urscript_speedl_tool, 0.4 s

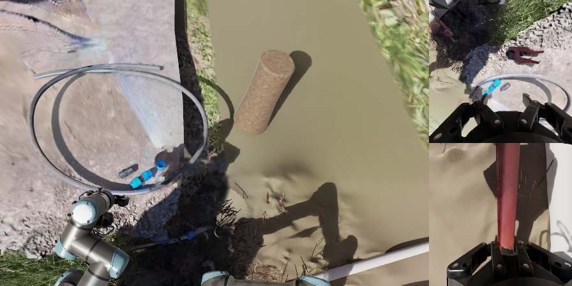R 955 1849 18, 9 100 -2, -13 3 99, 36. L -214 1215 412, 7 87 48, -99 0 15, 88. Camera 1835, 14 86 49, 99 -16 0

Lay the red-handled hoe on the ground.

speedl(in_tool([-0.003, -0.008, 0.025, -0.01, 0.01, 0.01]), a=5) # right
rq_move(255) # right
speedl(in_tool([0.000, 0.000, 0.000, 0.00, 0.00, 0.00]), a=5) # left
rq_move(0) # left
